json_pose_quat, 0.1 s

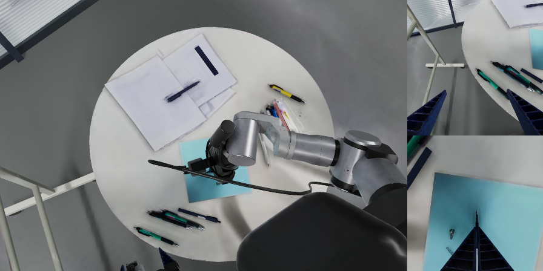R 344 -82 21, 8 33 -94, 97 -24 0, 4. L 234 217 102, 79 -12 -61, -16 -99 -1, 103. Camera 167 65 1108, 25 -17 -95, -56 -83 0
{"right": {"position": [0.344, -0.082, 0.021], "rotation": [0.105, -0.776, -0.607, -0.135], "gripper": 0.004}, "left": {"position": [0.234, 0.217, 0.102], "rotation": [0.031, 0.893, -0.072, 0.443], "gripper": 0.103}}

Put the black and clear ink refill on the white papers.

{"right": {"position": [0.369, -0.082, 0.055], "rotation": [0.092, -0.785, -0.594, -0.150], "gripper": 0.000}}
